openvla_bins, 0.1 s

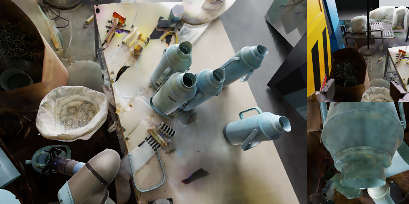R -639 330 1003, -92 -7 38, -22 90 -37, 87. L -311 122 200, -41 -60 69, 90 -13 42, 87. Camera 1579, 27 -31 -91

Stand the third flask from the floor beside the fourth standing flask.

127 129 130 128 128 127 243 128 128 128 128 128 128 254
